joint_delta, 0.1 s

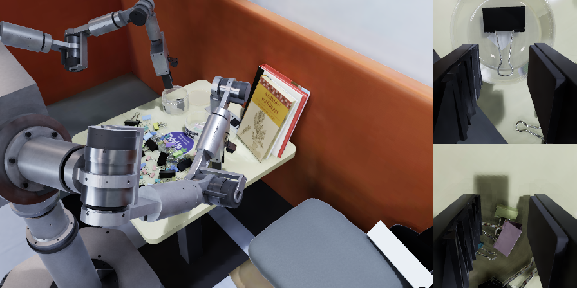R joints 149 -93 -91 -59 15 112 81, 438 -167 45, 0 -1 -100, -79 -61 0, 30. L joints 27 89 -67 -67 -36 105 -17, 517 210 120, 12 -8 -99, -56 -83 -1, 30. Camera -107 -822 939, 46 56 -69, 77 -64 -1

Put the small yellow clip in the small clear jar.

R484491512498483490560499 L500500500500500500500499
